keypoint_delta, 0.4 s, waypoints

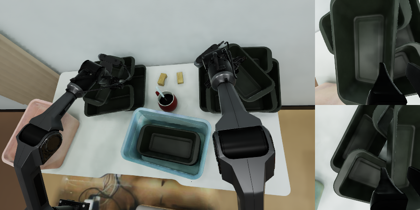R 79 681 371, 16 95 28, 85 -28 45, 38. L -389 683 411, -17 93 33, 88 29 -38, 37. Camera 880, -24 90 37, 97 26 0

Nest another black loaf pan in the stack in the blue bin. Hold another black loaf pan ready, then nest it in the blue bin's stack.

R507528506497501497504498502 L495526509506500502498498505
